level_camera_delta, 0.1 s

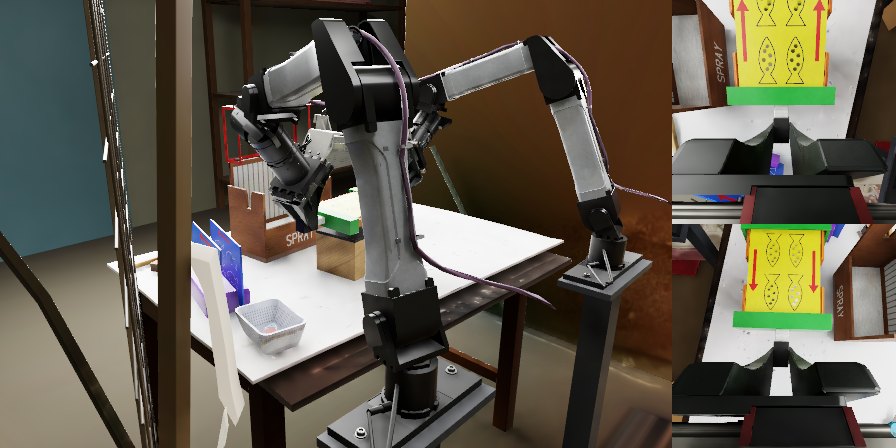R 117 296 1126, -53 60 -60, -76 -3 64, 22. L -51 295 941, 42 76 49, 74 3 -68, 22. Camera 427, 0 31 95, 100 1 0

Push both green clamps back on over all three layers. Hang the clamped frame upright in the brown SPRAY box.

R489470495507497513485 L504469509513502508485
